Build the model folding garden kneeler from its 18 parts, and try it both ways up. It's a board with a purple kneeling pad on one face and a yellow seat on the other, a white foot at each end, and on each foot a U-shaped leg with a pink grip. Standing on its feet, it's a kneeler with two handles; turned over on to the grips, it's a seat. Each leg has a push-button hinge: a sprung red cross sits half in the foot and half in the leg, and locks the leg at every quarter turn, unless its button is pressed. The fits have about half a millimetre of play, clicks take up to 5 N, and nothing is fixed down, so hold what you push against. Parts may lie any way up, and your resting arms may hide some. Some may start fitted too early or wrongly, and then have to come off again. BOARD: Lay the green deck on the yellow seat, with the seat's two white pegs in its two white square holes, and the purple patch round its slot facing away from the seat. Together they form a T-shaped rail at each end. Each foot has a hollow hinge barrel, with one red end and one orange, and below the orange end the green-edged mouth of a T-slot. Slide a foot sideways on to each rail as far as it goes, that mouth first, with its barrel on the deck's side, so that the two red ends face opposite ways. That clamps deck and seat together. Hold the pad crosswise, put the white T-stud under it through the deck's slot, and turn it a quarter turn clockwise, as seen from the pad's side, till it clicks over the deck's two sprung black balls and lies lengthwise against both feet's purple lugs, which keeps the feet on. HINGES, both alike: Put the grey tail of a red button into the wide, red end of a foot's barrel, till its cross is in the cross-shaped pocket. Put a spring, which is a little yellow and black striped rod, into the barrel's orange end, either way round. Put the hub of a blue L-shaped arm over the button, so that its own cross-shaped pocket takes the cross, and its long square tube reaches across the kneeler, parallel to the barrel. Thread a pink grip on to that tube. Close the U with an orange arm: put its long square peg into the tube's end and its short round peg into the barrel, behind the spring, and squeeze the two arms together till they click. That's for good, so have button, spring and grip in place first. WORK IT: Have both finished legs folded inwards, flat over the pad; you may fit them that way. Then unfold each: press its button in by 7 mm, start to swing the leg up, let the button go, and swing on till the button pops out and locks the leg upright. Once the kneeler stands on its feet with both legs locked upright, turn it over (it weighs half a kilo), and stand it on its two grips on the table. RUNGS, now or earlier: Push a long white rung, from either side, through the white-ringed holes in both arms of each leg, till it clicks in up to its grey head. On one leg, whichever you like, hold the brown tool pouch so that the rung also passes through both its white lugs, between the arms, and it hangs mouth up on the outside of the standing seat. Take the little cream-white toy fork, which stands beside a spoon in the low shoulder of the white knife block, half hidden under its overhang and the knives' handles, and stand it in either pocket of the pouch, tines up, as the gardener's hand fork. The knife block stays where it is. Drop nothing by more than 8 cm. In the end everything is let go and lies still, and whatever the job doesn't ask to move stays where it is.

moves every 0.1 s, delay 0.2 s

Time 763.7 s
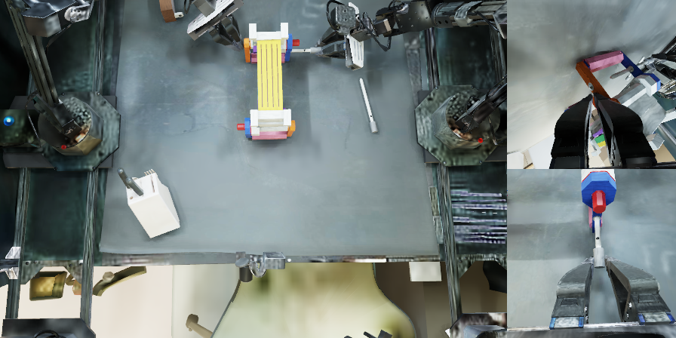C579 R535749374423564499498499600014 L490743373561569462579448532000

R494499500
R495500500
R495499500
R494499500
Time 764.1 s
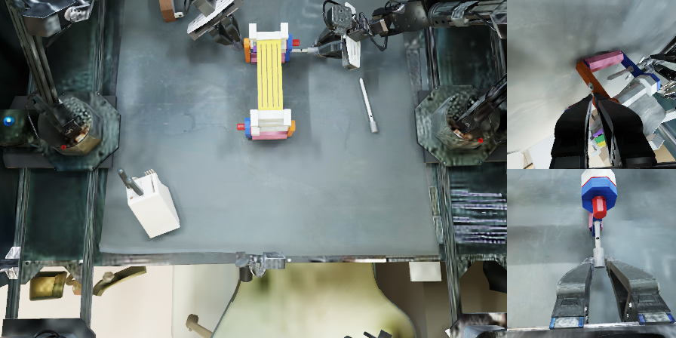C579 R533749374423564499498499600014 L490743373561569462579448532000

R494500500
R494500500
R495500500
R494499501
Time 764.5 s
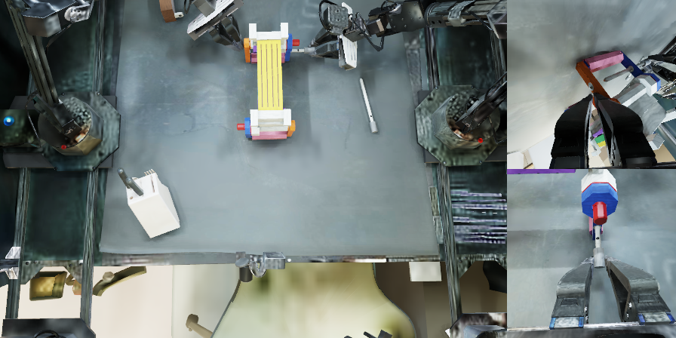C579 R531749374423564499498499600014 L490743373561569462579448532000

R494499501
R495499500
R495499501
R494499500
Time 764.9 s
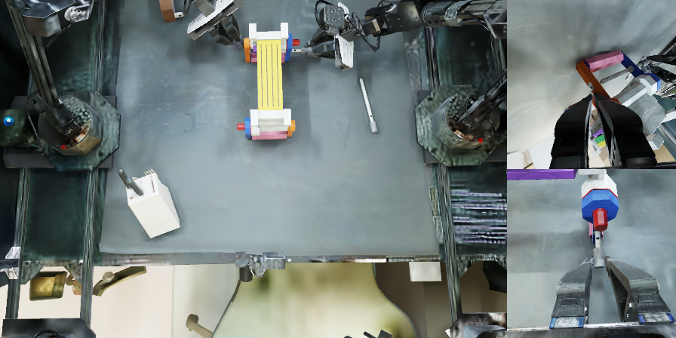C579 R529749374423564499498499600014 L490743373561569462579448532000

R495500500
R495499500
R495500500
R495499500
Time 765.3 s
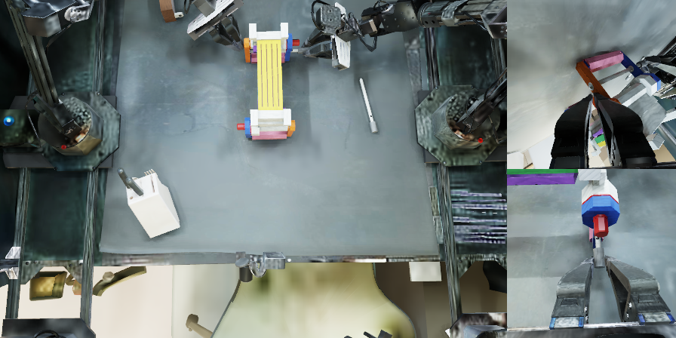C579 R527749374423564499498499600014 L490743373561569462579448532000

R495500500
R494499500
R494499500
R494499500
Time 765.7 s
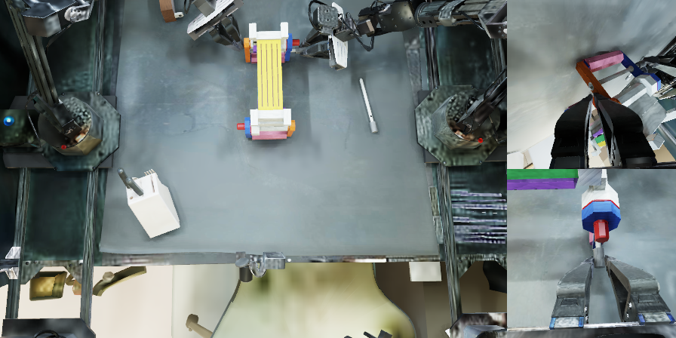C579 R526749374423564499498499600014 L490743373561569462579448532000

R494500500
R492499500
R494499499
R494499499
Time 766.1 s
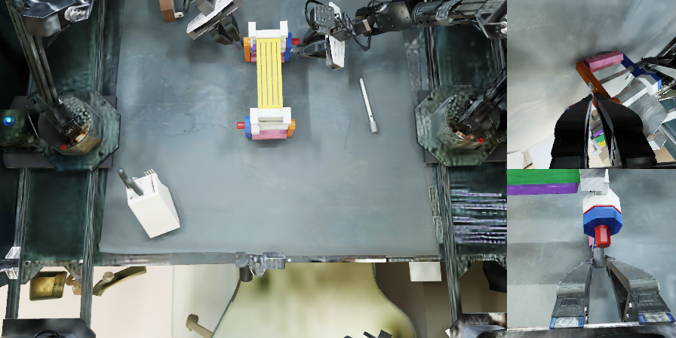C579 R524749374423564499498499600014 L490743373561569462579448532000

R495499499
R494500499
R493499499
R493499498
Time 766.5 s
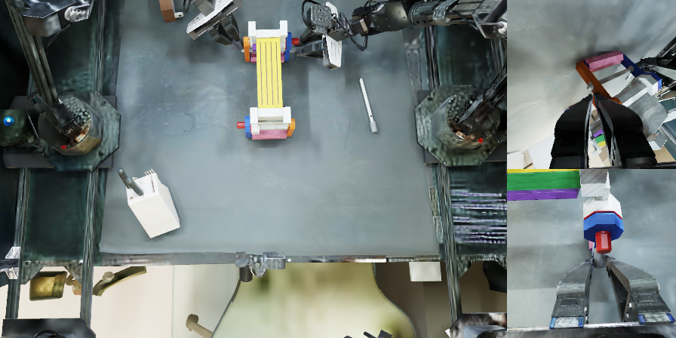C579 R522749374423564499498499600014 L490743373561570462579448532000

R500500500 L502499498
R500500500 L502499498
L502500497
L502499498
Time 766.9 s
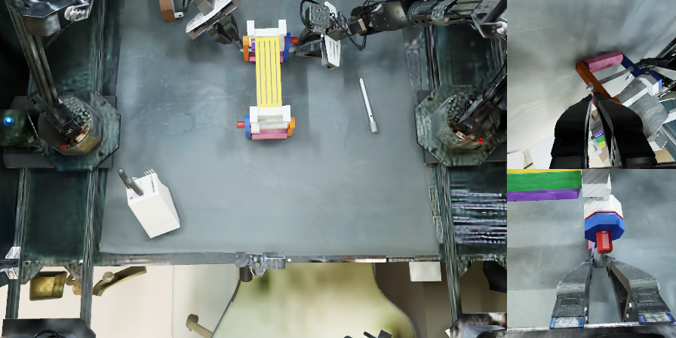C579 R522749375423564500498499600014 L489743374561570462579448532000

R499500500 L502499498
R498500500 L502500497
R496500500 L502499498
R494501499 L502499498
R492500499 L502500497
R500500500 L502500497
R500500500 L502499498
L503499497
L502500497
R499500500 L502500497
R498501500 L503499498
R496501500 L503499497
R494501500 L502500497
R493500500 L503499497
R500500500 L503499498
R500500500 L503500497
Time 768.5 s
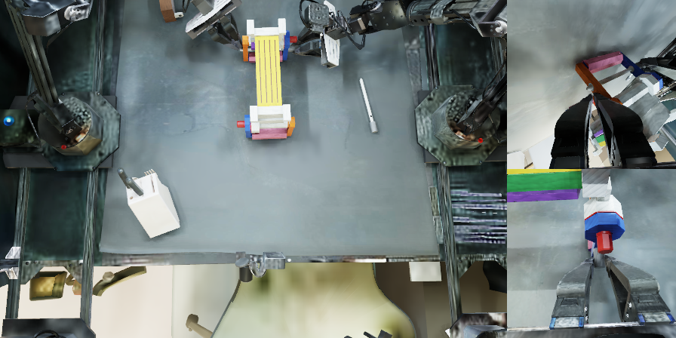C579 R521749375423564499498499600014 L489743374561570462579448532000

L503499497
L504499497
R499501500 L503499498
R498501500 L503500497
R496501500 L503500497
R493501500 L504499497
R491501500 L503500497
R489500500 L504499497
R490500499 L504499497
R500500500 L505499497
R500500500 L505499496
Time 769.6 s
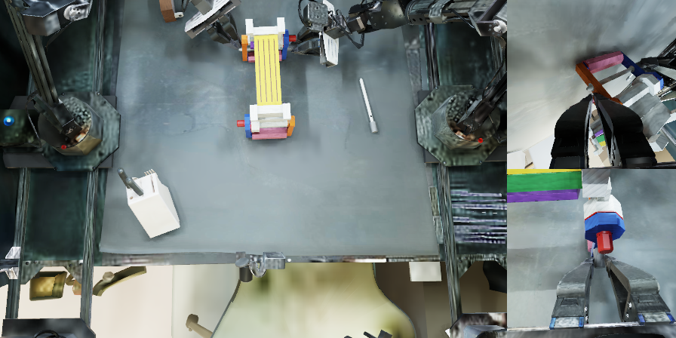C579 R521749376423564500498498600014 L489744374561570462580449532000

L505499495
L505499496
L505499496
R499501500 L505499496
R498501500 L505499496
R496501500 L505499496
R493500500 L505499496
R491501499 L505499496
R489500499 L505499495
R487500499 L506499495
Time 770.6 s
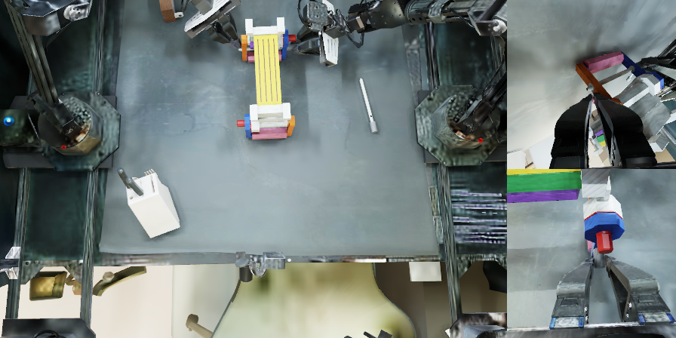C579 R520749376423564499498499600014 L488744374560570462580449532000

R500500500 L506499495
R500500500 L507499494
L507499494
L507499494
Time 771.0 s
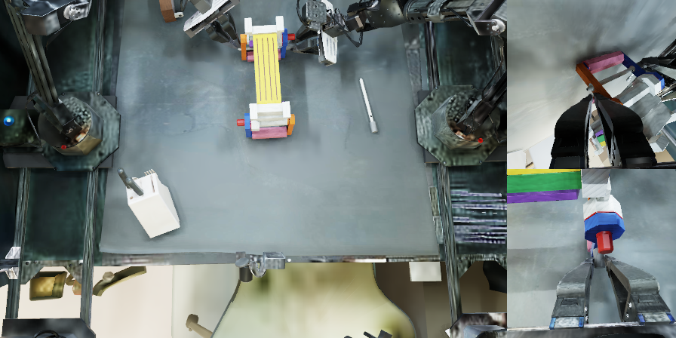C579 R520749377423564500498498600014 L488744375560570462580449532000

L506499495
L506499495
L504499496
L503499496
L501499497
L500500498
L499500498
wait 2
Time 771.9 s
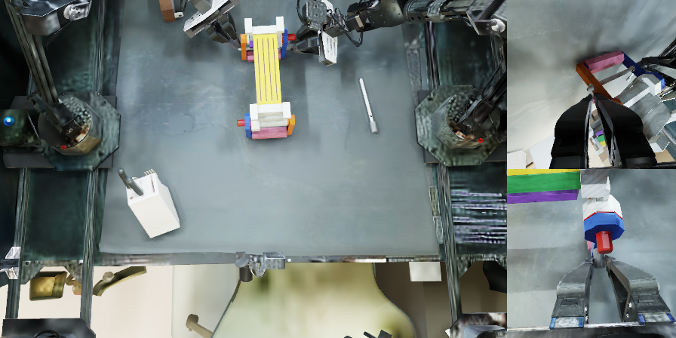C579 R520749377423564499498499600014 L488744375561570462580449532000

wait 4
R499500500500500500514 L495499499
R499500500500500500511 L489499499
R499501499500500500508 L479499503502500502540
R499498500 L470496508504500505540
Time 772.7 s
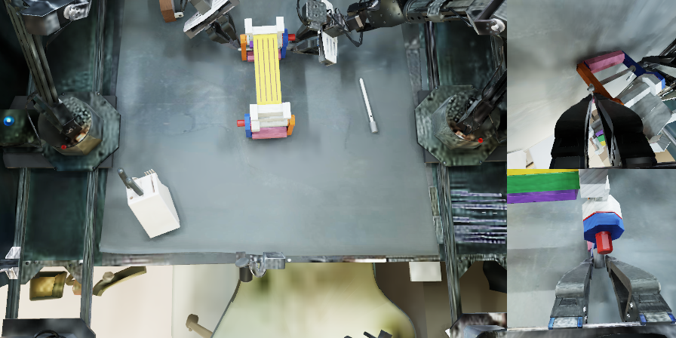C579 R520749377423564499498499600019 L488744374561570461579449532000

L463494518509499509540
L459493525513498513521
R505495501 L459492529516499515508
R510491501 L459491530517499516500
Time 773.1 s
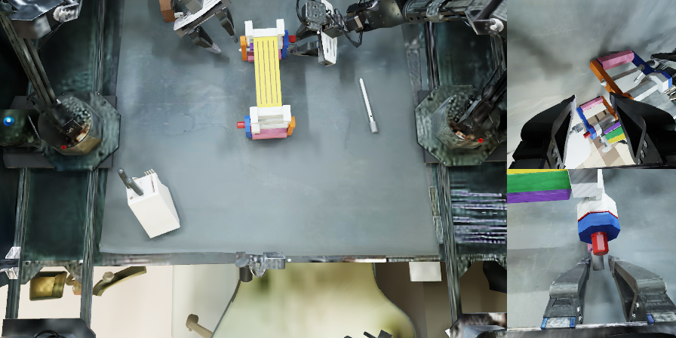C579 R520750376423564499498499600023 L480743375555576465583453529047

R519481497499500500513 L460491531517499516500
R527474494498500499513 L460489533518499516500
R527472485494500498508 L464490531516499514500
R523473477492499497500 L468490529514499512500
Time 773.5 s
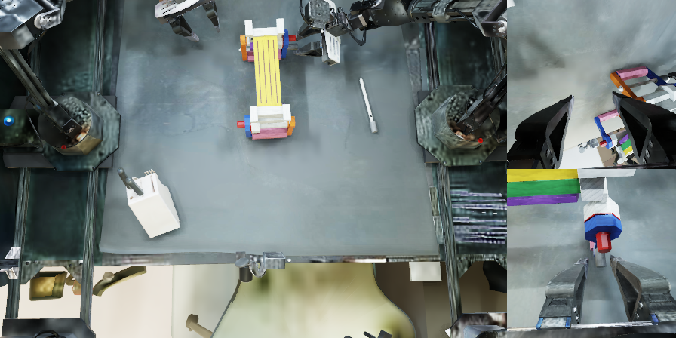C579 R522746375423564498497500600032 L468741382539590479591466522052

R519474471491497496500 L471491527513499511500
R518477468490497495500 L472490526513499511500
R518480466489497494500 L472490525513499511500
R517481463489496494500 L472490525513499511500
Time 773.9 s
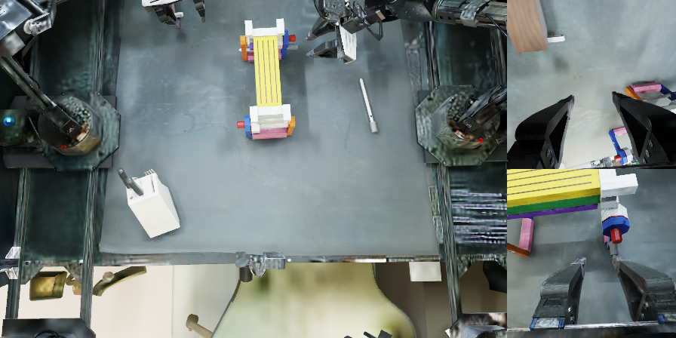C579 R529735368425566491497511599036 L459739388525597493596477518052

R513488473493496495500 L479491520510499507500
R514490473493497495500 L480492519509500508500
R516488470491498493500 L478492520510499509500
R518485464489497492500 L475491522512499510500
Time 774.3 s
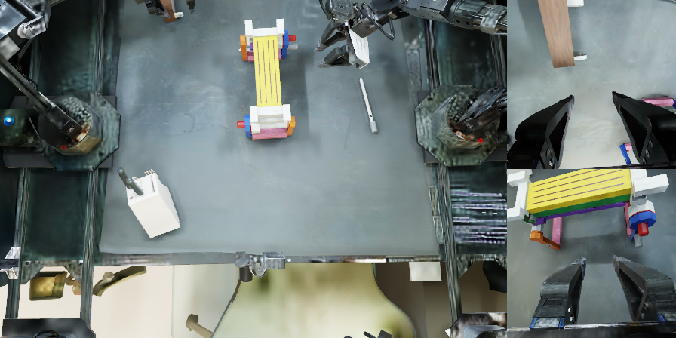C579 R534728358430569481495522597036 L452738394514599503598486517052

R513490473492497494500 L480491518509500508500
R514490475493497494500 L484496515507500506500
R517489472492498492500 L485501515507499505500
R519485466491498490500 L484504515507499506500
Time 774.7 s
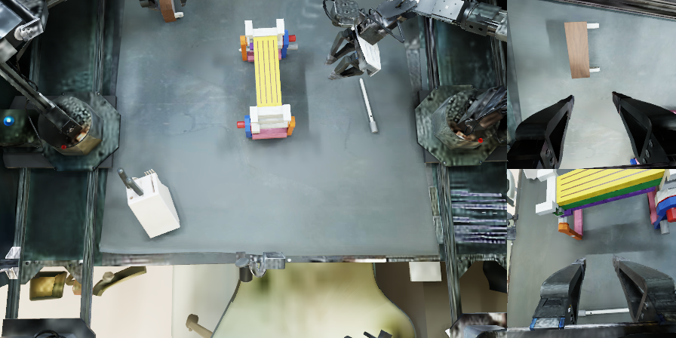C579 R539723348436571471495534594036 L447736398504599512599494516052

R513490477494498493500 L485504511505499505500
R514490478494498493500 L488505508503500504500
R517488476493499491500 L490508506502500503500
R520486470492499489500 L491509506
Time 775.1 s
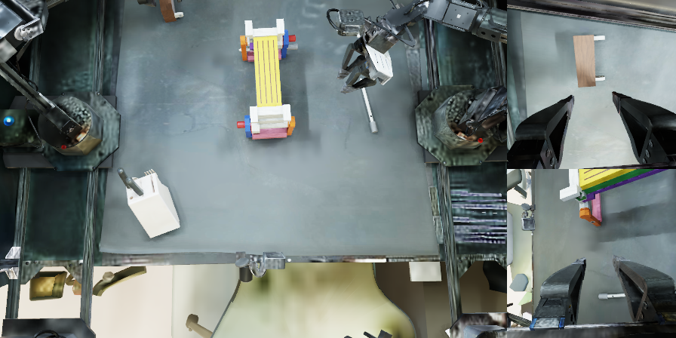C579 R545719338445574463498543590036 L444737401501598518599497516052

R522486469493498488500 L491508504
R524487469493498487500 L491507504
R523488472494499488500 L491505504
R524489473495499487500 L491504504
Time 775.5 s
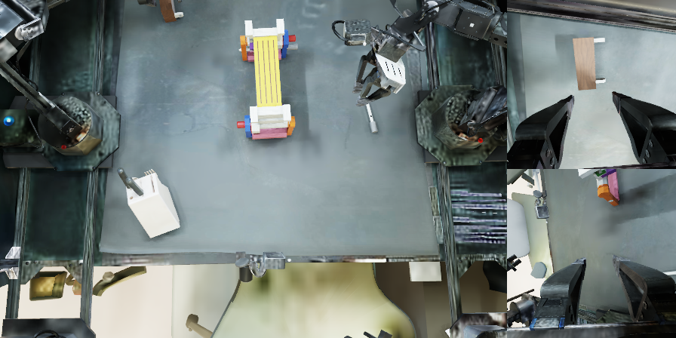C579 R553715328456578455505552585036 L444738401501598519599496516052

R527490473496499485500 L491504504
R524491476497499487500 L491505503
R526492477498499486500 L493504503
R528492477498500484500 L495502502
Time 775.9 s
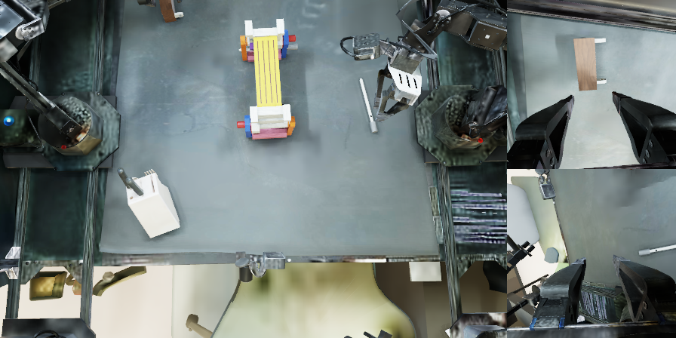C579 R562711318470581450514556582036 L444739401500598519599497515052

R524494481499500486500 L496501502
R526495482500500486500 L497501502
R529494482501502483500 L498500501
R523495485501501487500
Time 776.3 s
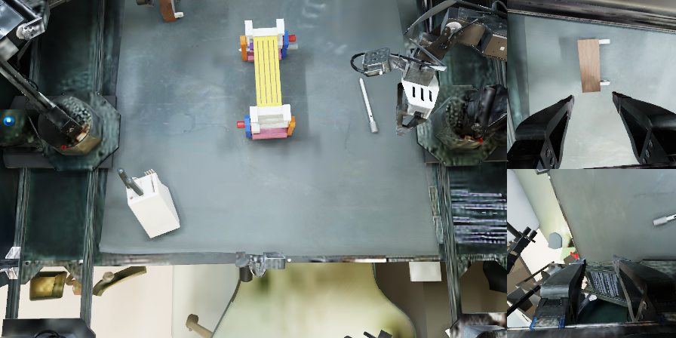C579 R572708311485585449525553581036 L443739402498598519599499516052

R525497486503500486500
R529498486505502483500
R534499486507502480500
R534499488508502480500
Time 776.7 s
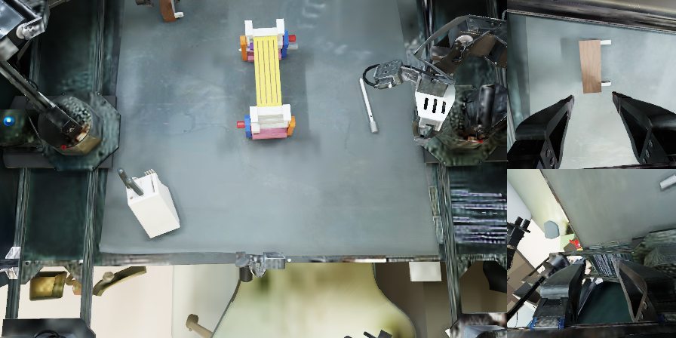C579 R582706305500587451537545581036 L442739402498598519599499516052

R532501492511503481500
R530502494512503483500
R528504497514503484500
R526506500516504485500
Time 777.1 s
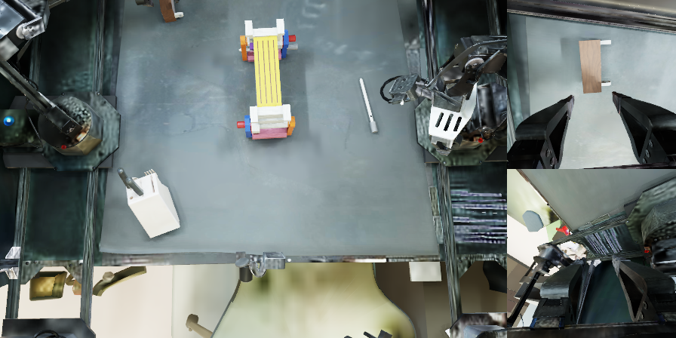C579 R595706301519590461550525583036 L442739402498598519599499516052

R523508503518505486500
R520510505518504487500
R517512507519505489500
R516515509521505490500
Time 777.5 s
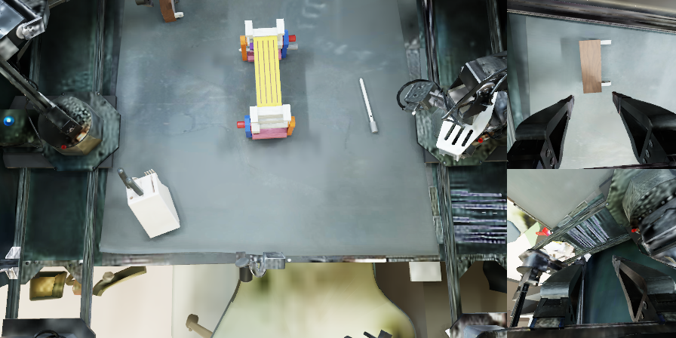C579 R604707301532592478557500582036 L442739402498598519599499516052

R513517511522505492500
R510517512523505493500
R506518513524505495500
R503519515524505497500
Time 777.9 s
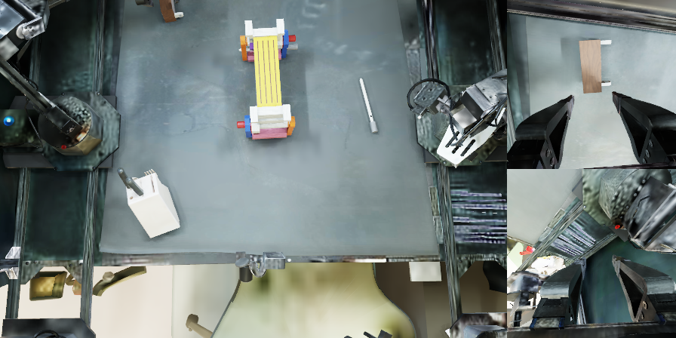C579 R609711304539592497562477575036 L442739402498598519599499516052

R500520515524505499500
R497520516524506502500
R493521515523505504500
R491521516523505506500
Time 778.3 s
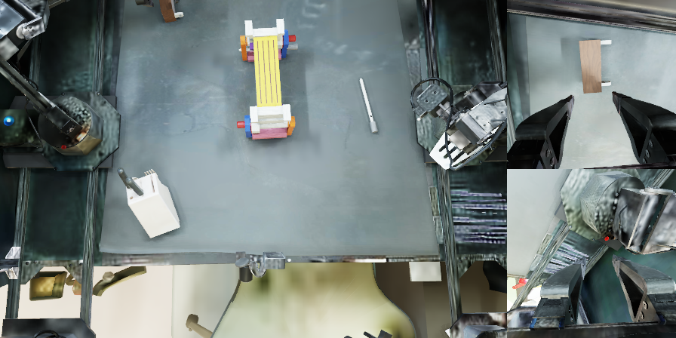C579 R609716308540590518567458562036 L442739402498598519599499516052

R487521515523504507500
R485522515522504509500
R483523514521504511500
R482523514520504512500
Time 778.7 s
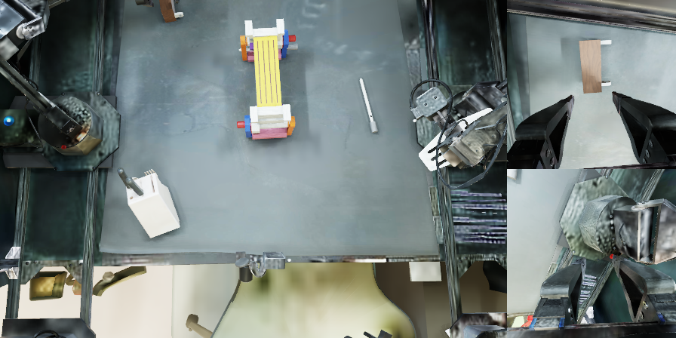C579 R605722312533586538575451545036 L442739402498598519599499516052

R479523513520503514500
R477523512519502515500
R475523510517502516500
R474524510516502517500
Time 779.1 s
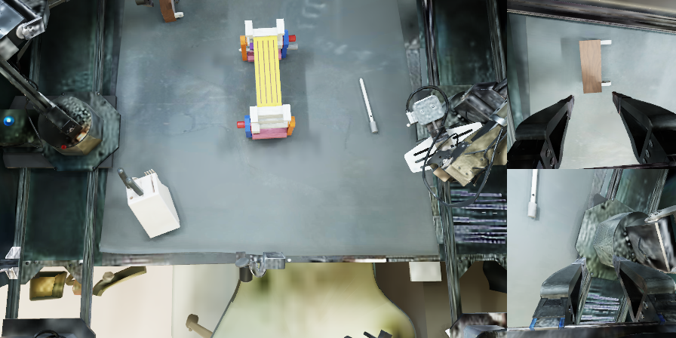C579 R598729315521581554585457531036 L442739402498598519599499516052

R472525508515501518500
R470525507514500518500
R470526506512500518500
R472525505510500517500
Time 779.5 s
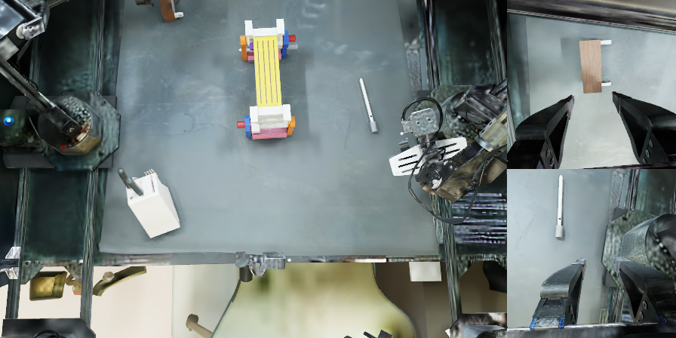C579 R588737316506575566594474522036 L442739402498598519599499516052

R478521505508499513500
R484518507507498509500
R488517509506498506500
R490515510505499504500
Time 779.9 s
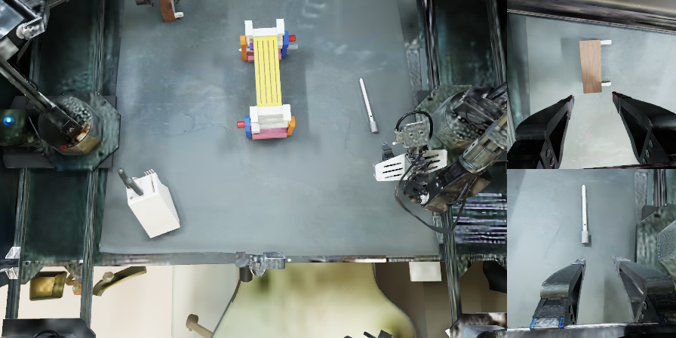C579 R578744316492569571598492519036 L442739402498598519599499516052

R493512510504499503500
R495510511504499502500
R496508511504500502500
R498507512503500501500
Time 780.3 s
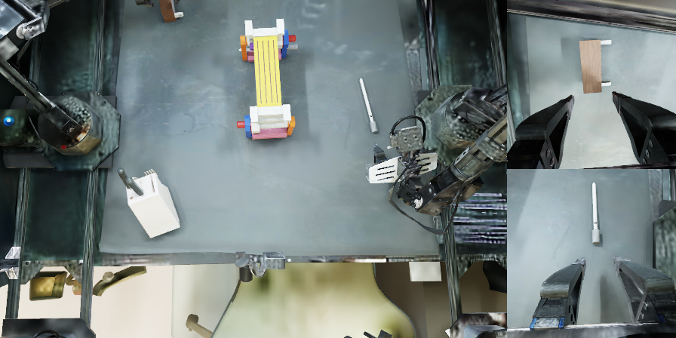C579 R575749316486567573598498521036 L442739402498598519599499516052

R500506513503501500500
R501506514503501499500
R501506514503501499500
R501505513503500500500
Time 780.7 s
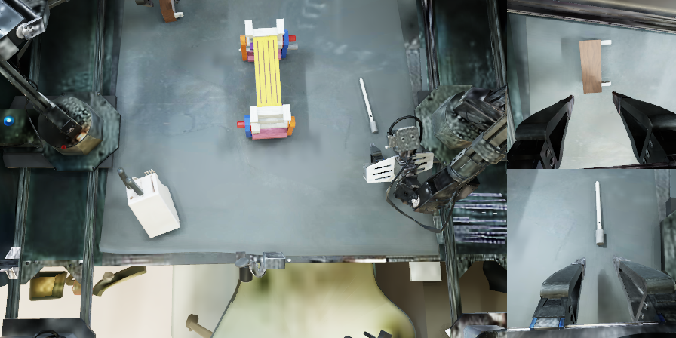C579 R573751317485567573598499521036 L442739402498598519599499516052

R502503512504500500500
R503501511503500499500
R503501510503500499500
R502501510503500499500
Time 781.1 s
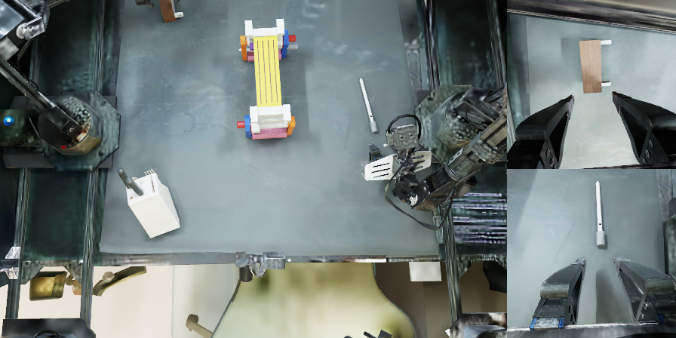C579 R573752318484567573598500521036 L442739402498598519599499516052

R502501509503500499500
R502501507
R501500504
R500500502
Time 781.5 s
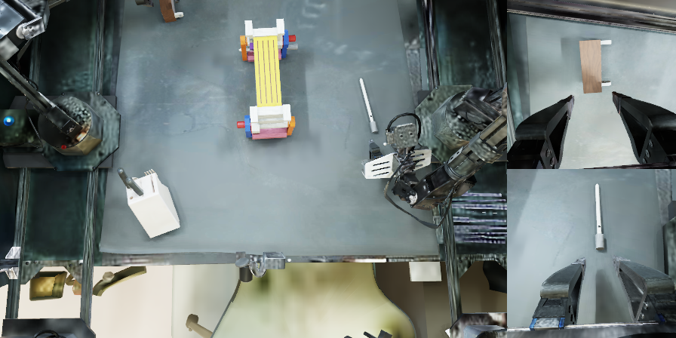C579 R573752320485565574598499521036 L442739402498598519599499516052

R501500502
hold
hold
hold
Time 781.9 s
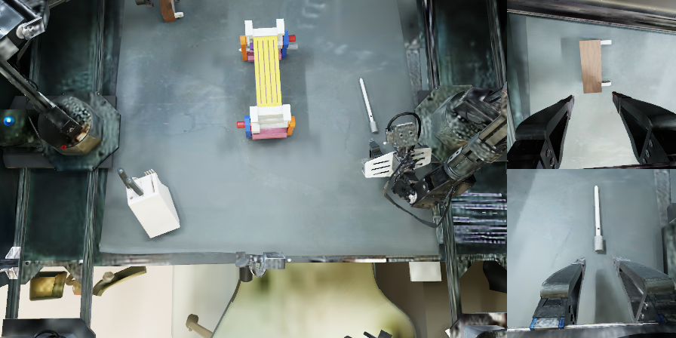C579 R573752320485565575598499521036 L442739402498598519599499516052

hold
R500502503 L500504502
R500505506499501500500 L501508502
R499509511 L500515503499500501500
R498511513 L499519504
R499510512499501500500 L499518503
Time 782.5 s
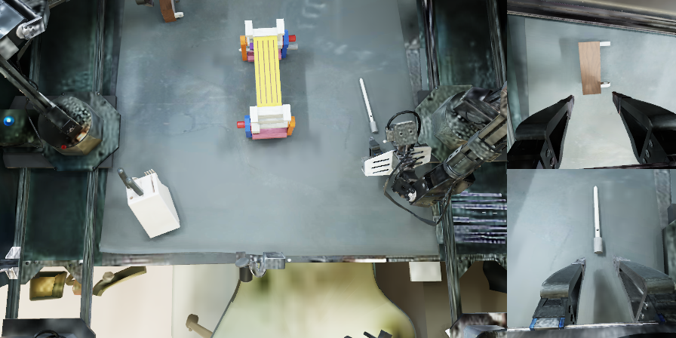C579 R573753322485565575598499520036 L442740402499598520599498516052

R499509510 L499516502
R499508508 L499515502
R498507507 L498514501
R499506505 L498512501
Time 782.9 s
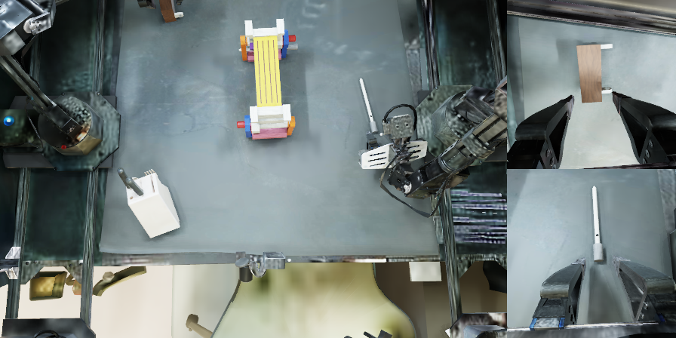C579 R573756326486566574598499519036 L442745404499598519599498516052

R499505505 L499511501
R499504505 L499511501
R500504505 L499511500
R500504504 L498510500
